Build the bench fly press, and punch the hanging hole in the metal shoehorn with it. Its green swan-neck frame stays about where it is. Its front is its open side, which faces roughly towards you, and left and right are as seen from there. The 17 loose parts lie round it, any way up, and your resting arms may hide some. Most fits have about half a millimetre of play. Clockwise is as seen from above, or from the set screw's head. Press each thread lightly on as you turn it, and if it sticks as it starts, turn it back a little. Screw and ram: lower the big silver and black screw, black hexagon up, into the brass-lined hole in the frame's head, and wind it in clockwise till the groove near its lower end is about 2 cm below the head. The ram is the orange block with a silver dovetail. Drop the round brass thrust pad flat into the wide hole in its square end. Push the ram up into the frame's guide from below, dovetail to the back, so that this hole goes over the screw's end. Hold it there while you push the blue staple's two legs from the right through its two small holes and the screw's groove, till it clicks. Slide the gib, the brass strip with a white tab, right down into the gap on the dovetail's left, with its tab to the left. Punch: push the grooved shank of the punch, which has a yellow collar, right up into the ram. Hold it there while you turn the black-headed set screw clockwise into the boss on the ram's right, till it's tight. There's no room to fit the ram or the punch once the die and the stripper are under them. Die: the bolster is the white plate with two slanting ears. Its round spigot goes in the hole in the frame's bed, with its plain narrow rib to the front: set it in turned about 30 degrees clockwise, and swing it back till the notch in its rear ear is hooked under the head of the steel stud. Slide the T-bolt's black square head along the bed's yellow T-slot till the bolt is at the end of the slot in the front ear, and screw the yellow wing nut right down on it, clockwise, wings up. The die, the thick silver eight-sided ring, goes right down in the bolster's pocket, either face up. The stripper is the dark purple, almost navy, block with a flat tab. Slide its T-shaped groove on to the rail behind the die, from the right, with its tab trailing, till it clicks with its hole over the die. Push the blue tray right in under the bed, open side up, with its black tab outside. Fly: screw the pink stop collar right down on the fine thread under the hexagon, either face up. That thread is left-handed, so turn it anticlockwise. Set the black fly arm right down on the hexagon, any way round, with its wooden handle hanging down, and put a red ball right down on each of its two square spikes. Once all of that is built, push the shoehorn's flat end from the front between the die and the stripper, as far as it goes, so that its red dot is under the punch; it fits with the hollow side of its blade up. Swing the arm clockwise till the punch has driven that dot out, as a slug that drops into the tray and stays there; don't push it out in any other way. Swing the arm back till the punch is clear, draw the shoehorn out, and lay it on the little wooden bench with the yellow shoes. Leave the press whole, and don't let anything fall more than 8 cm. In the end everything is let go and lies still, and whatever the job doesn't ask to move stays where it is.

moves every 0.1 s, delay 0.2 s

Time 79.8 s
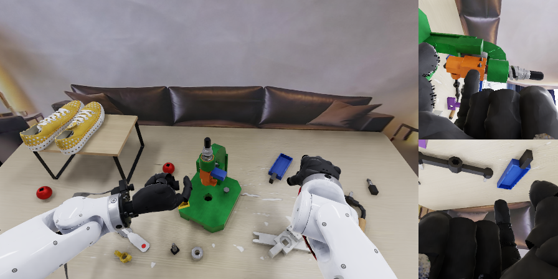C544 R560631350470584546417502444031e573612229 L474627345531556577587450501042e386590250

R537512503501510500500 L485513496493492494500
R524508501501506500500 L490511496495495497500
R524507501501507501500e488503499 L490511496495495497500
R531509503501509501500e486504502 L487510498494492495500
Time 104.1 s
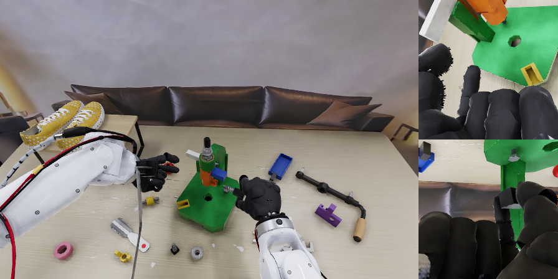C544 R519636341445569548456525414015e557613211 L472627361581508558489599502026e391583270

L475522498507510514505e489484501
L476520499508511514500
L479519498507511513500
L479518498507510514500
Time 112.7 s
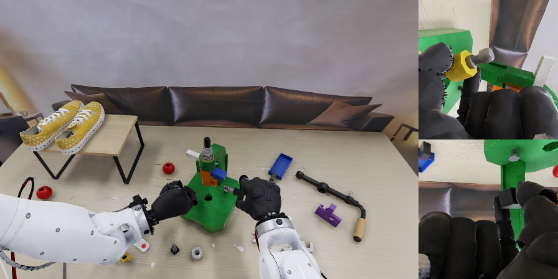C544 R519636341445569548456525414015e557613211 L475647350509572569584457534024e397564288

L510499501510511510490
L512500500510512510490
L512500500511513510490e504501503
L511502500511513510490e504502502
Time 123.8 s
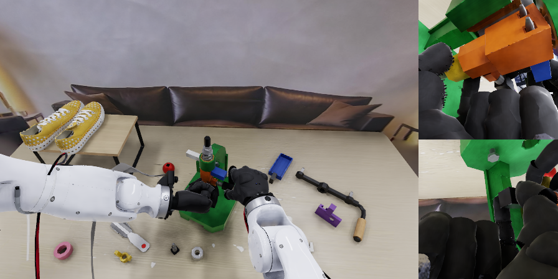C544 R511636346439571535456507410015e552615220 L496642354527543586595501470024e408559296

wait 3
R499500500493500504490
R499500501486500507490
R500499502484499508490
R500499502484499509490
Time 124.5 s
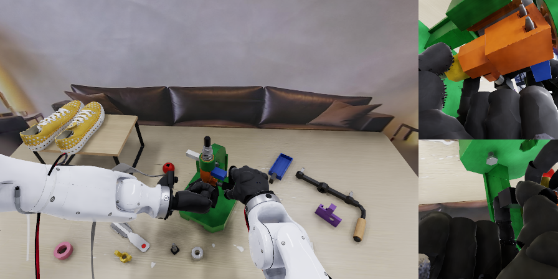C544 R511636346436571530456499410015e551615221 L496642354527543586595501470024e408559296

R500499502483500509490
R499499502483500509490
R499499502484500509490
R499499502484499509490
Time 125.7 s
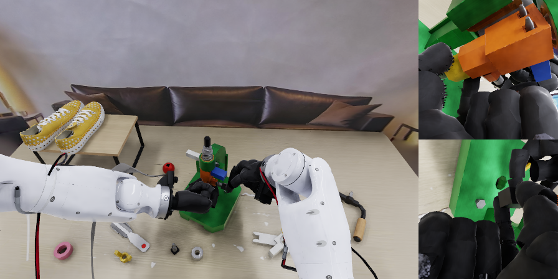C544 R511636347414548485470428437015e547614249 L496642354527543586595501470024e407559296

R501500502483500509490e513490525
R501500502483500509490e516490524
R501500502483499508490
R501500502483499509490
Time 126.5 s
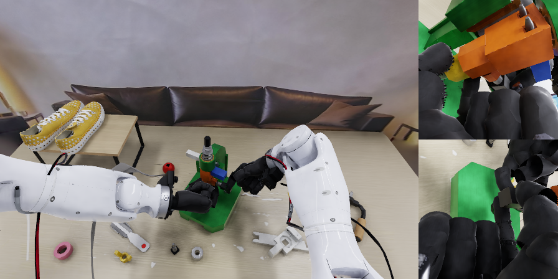C544 R510637347406510468495402483015e553605269 L496642354527543586595501470024e407559296

R501500502483500508490
R501500502483500508490
R501500502490501505490e506486514
R501500502497501502490e507495504
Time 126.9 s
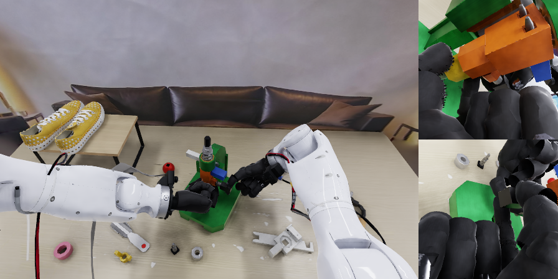C544 R510637347406491467507401508015e557599277 L496642354527543586595501470024e407559296

hold
hold
hold
hold
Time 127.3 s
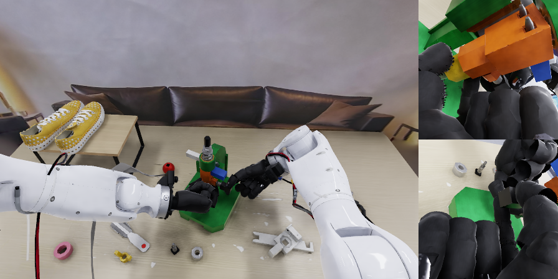C544 R510637347406486468511401514015e558596280 L496642354527543586595501470024e407559296

hold
hold
R501499501500500499526
R501499501500500499526
R500499501500500500516
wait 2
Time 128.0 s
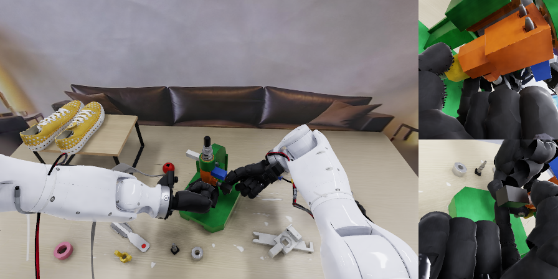C544 R510637347406486468510401514033e558596280 L496642354527543586595501470024e407559296

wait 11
R502500499506505496500
R503500499511510492500
R503501497513510492500
R501501497514508493500e511519468
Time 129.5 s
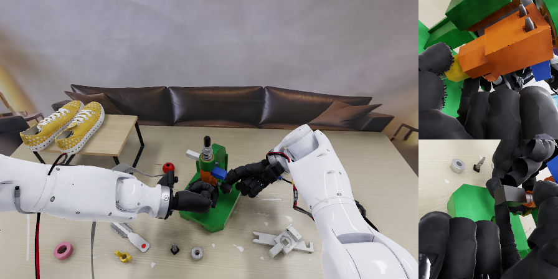C544 R510636348405489470509401511034e558598278 L496642354527543586595501470024e407559296

R501500498514508493500e511516470
R501502495513507492500
R499501496514507494500
R499500497514507495500
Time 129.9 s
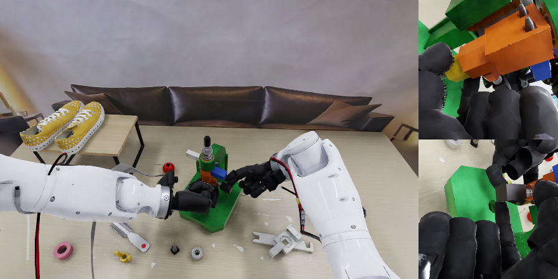C544 R511636348401504483498400490034e561606265 L496642354527543586595501470024e407559296

R499500497514507495500
R498500497514508495500
R498500497515508496500
R498500496515507497500
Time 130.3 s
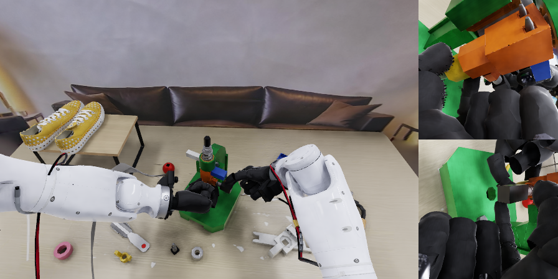C544 R511636348401516498486406469034e558612252 L496642354527543586595501470024e408559296

R500501496514507497500
R500501497514507497500
R499501497515506497500
R499501497515506498500
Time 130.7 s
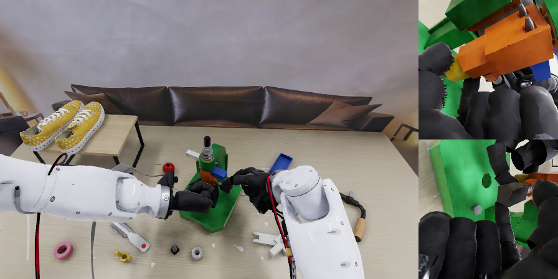C544 R510636348403520512476416451034e552615239 L496642354527543586595501470024e408559296

R499501496515506498500
R499502496515506498500
R499502496515506499500
R498502496515505499500
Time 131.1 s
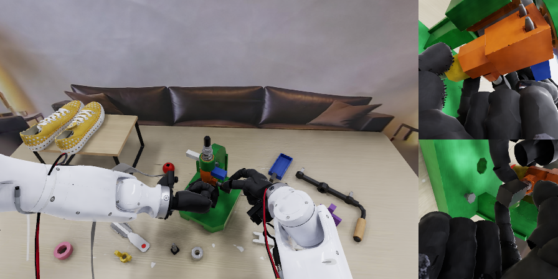C544 R511636348405520525468431435034e546616228 L496642354527543586595501470024e408559296

R497503497515504499500
R497505497515504499500
R498505496515504499500
R498505496515503499500
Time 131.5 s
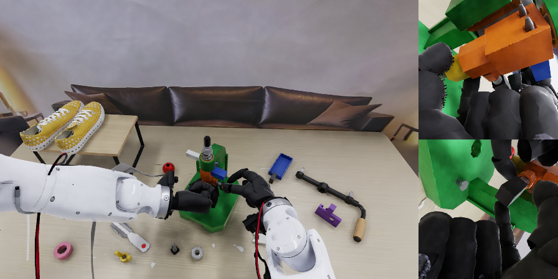C544 R511635348408514537462449423034e542615220 L496642354527543586595501470024e408559296

R497504497515503500500
R497504498515503500500
R497504498515502500500
R498504499515501500500
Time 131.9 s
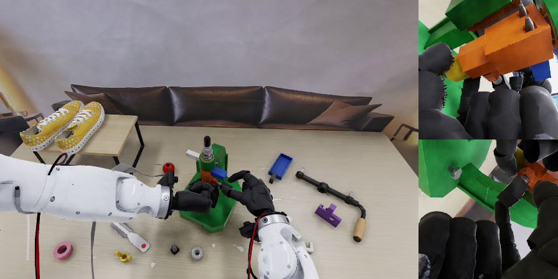C544 R511635347410505544457469415034e541614217 L496642354527543586595501470024e408559296

R498504499508500499500
R498504500
R499499500501500500464
R500499500501500500464
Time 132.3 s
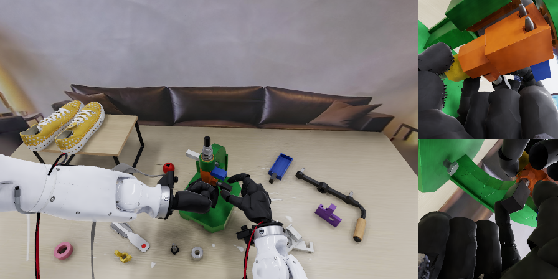C544 R510637347411498546455483412034e541615218 L496642354527543586595501470024e408559296

R499500500500500500489
R499501500500500500490
R499500500500500500490
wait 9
R498500500490500505490
R498500501480499510490
R498499500477499512490
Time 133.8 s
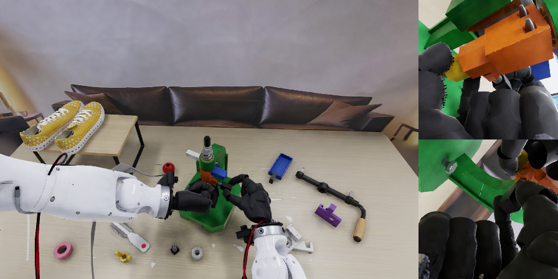C544 R510636347411497546455480413014e541614218 L496642354527543586595501470024e408559296

R500499498477499512490
R502499498477499512490
R502499498477499512490
R501498500477500512490e503503511
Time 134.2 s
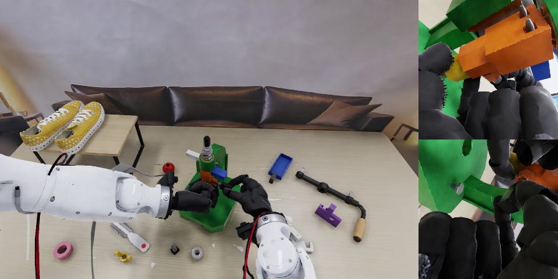C544 R510637347411498546461450423014e537614216 L496642354527543586595501470024e408559296

R499498502477500512490e506504516
R497498503478499511490
R497497503478499512490
R499497502478499513490
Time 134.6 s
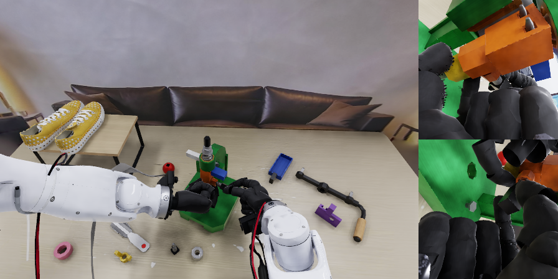C544 R510637346411499546475418449014e537614221 L496642354527543586595501470024e407559296

R501497502478499513490
R501497502478499513490
R499497503477499513490
R498498504477500513490e435478546
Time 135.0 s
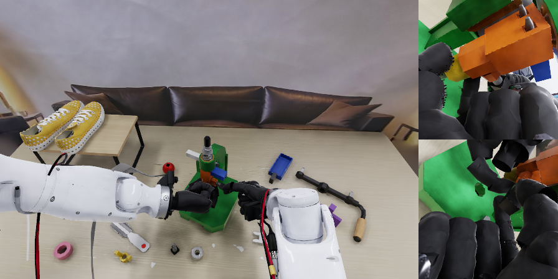C544 R509637346411498545489404476014e539615230 L496642354527543586595501470024e407559296

R496498504472502516490e435470554
R496498503479502513490e457476541
R494497503487502510490e476484525
R494497505497501505490
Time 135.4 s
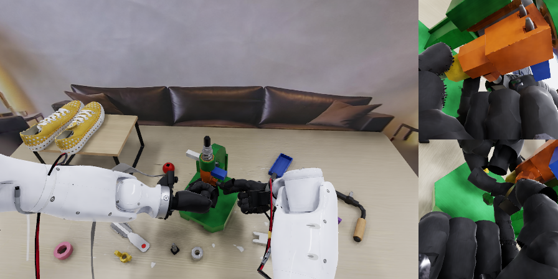C544 R509637347410500544503400505014e525611244 L496642354527543586595501470024e407559296

R496497502
R500500500500500500490
hold
R500499499
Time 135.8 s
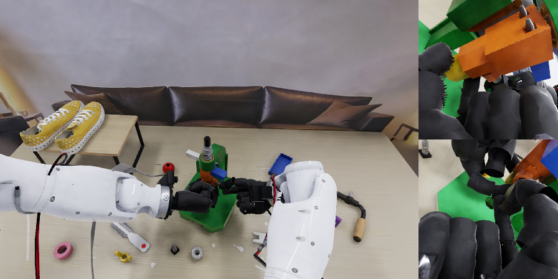C544 R509637347411499546508401513014e520607249 L496642354526543586596501470024e407559296

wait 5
R500500500500500500527
R500500500500500500527
R500500500500500500516
hold
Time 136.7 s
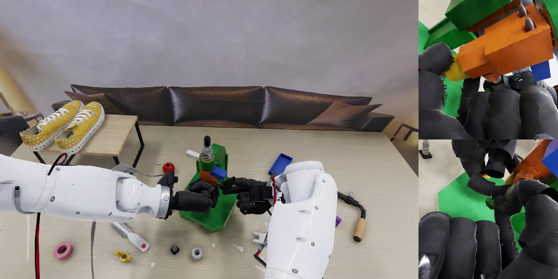C544 R509637347411499546508401513025e520607249 L496642354527543586595500470024e407559296

hold
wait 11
R501499500504500499500
R502498500508500497500
R501498499521500490500
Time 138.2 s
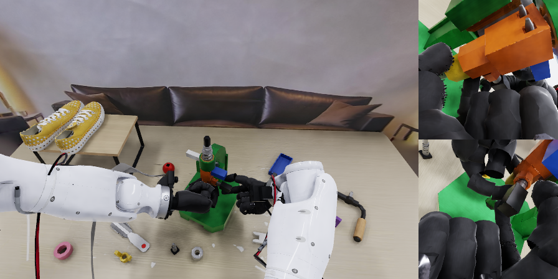C544 R509637347411499546507401512034e520607249 L496642354527543586595501470024e407559296

R500500500500500500500
R500500500500500500500
hold
R501498502
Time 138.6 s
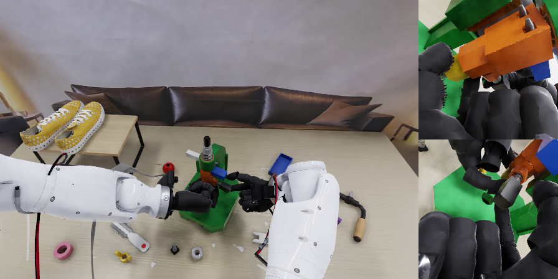C544 R511637348411499546506401509034e520607250 L496642354527543586595501470024e407559296

hold
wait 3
R503500501
R506501502501500500500
R506502502
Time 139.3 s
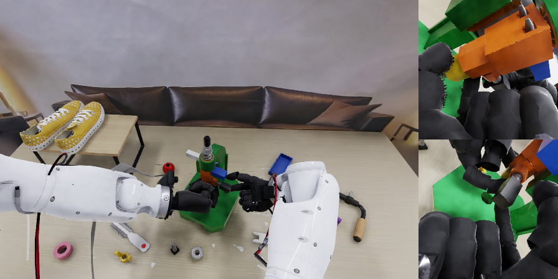C544 R511637349411499546505400508034e520607250 L496642354527543586595501470024e407559296

R505503502501499501500
R506503502
R506503502501500501500e510504500
R505502502502499501500e511505499
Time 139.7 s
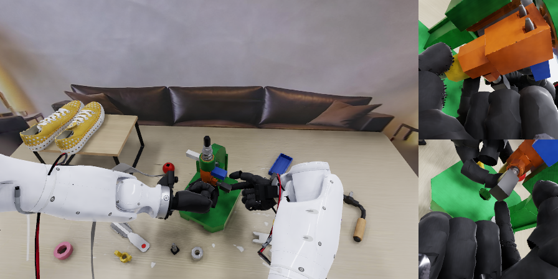C544 R513636350411498545506400506034e521608251 L496642354527543586595501470024e408559296

R505505501
R504504501501499501500
R505502502502499502500
R507503502502499501500
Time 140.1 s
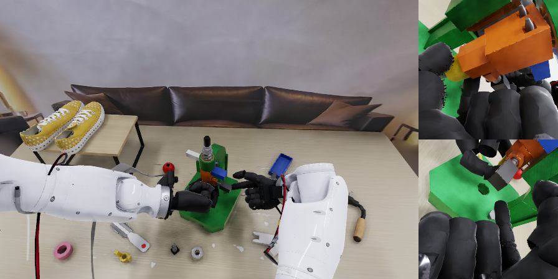C544 R516637351410496544506400504034e525609251 L496642354527543586595501470024e408559296

R506503502
R505503502502500501500
R506503502503499502500e511504499
R506504501e512504499
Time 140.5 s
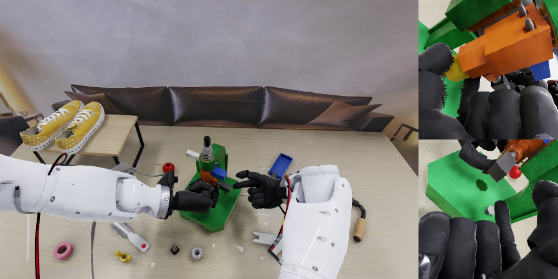C544 R518638352410493543508400501034e526609252 L496642354527543586595501470024e408559296

R506506500501499500500
R504503502502499502500
R505503502502499502500
R506503502502499501500
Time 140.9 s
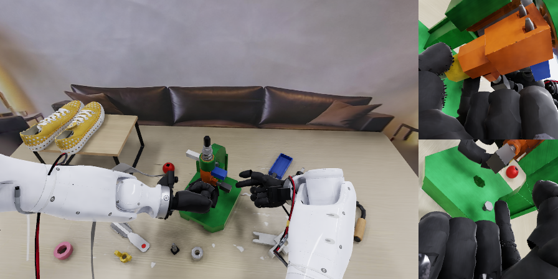C544 R520638353410489541510401496034e530610252 L496642354527543586595501470024e408559296

R506503502502499501500e511503500
R506503502502499502500e512503499
R505505500502498501500
R505504501503499501500
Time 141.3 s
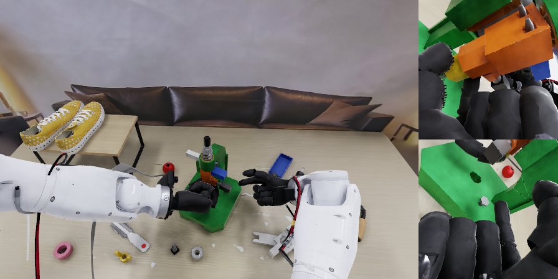C544 R523638354409485540513401492034e532611253 L496642354527543586595501470024e408559296

R506503502502500501500
R505503502502499502500
R506503502503498502500
R506503502503499502500e512502500
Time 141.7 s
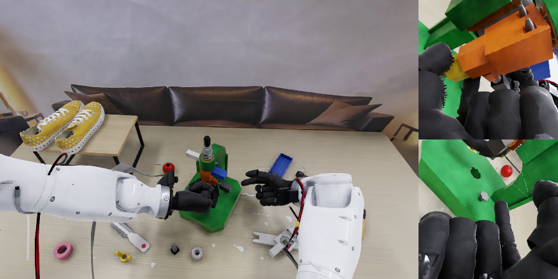C544 R525639355409482538514402488034e535611254 L496642354527543586595501470024e408559296

R506503502503499502500e512502500
R505506500502498501500
R504504501502499501500
R505502502503499502500
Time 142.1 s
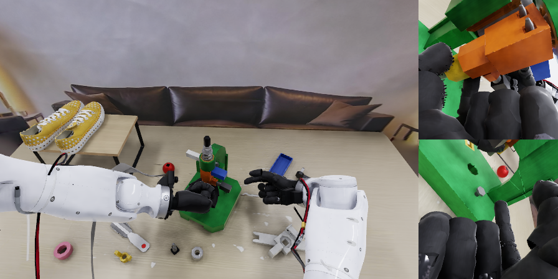C544 R528640356409478535517403483034e538611254 L496642354527543586595501470024e408559296

R506502502503498502500
R506503502502499502500
R506502502503499502500
R506503502504499502500e511500502
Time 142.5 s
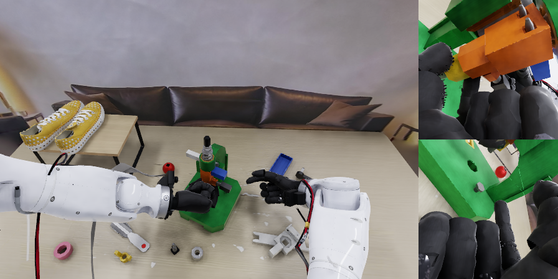C544 R530640357409474532520404479034e541611256 L496642354527543586595501470024e408559296

R506503502503499502500e511500502
R504505501502498501500
R504503502503498502500
R505502502503498502500
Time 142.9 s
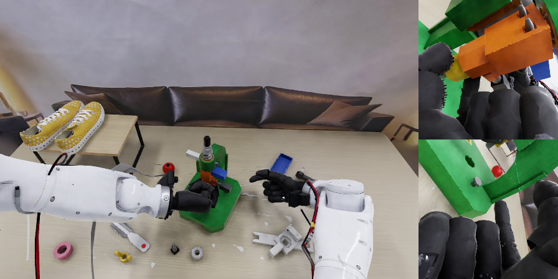C544 R532641358409470529522406474034e544611257 L496642354527543586595501470024e408559296

R503502500
hold
hold
hold
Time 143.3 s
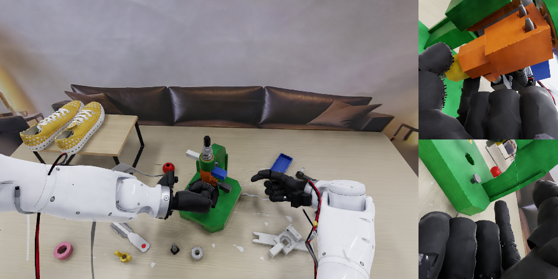C544 R534641358409468526524407472034e546611259 L496642354527543586595501470024e408559296

R500501500e500500499
R502503502501501497500e501501499
R504505505502502494500e503501498
R506507507503502490500e506501497
R508508509505502487500e509502496
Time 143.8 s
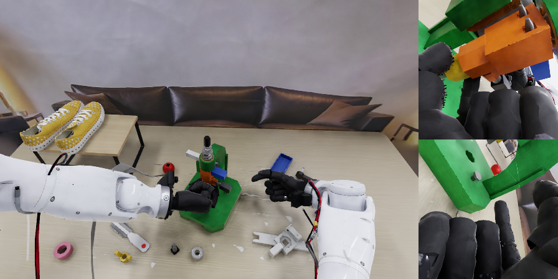C544 R535642359409470527522407471034e547611259 L496642354527543586595501470024e408559296

R510508511506502485500e511502496
R511509513507502483500e512502495
R512507515509502481500e514502495
R511505515510502480500e515502493
